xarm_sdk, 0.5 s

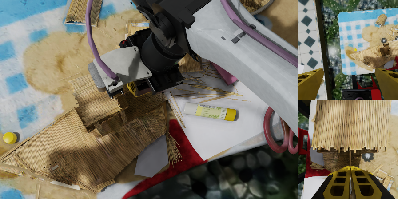R 333 -21 102, -10 47 -88, 98 18 -2, 0. L 277 274 305, 45 -1 -89, -2 -100 0, 94. Camera 163 4 756, 21 -6 -98, -30 -95 0
right.set_servo_cartesian([332.8, -20.8, 101.8, -178.7, -28.8, 99.5])
right.set_gripper_position(0)
left.set_servo_cartesian([277.2, 274.0, 305.0, 179.9, -26.8, -1.0])
left.set_gripper_position(850)

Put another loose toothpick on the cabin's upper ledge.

right.set_servo_cartesian([334.6, -5.1, 96.3, -178.9, -28.6, 98.4])
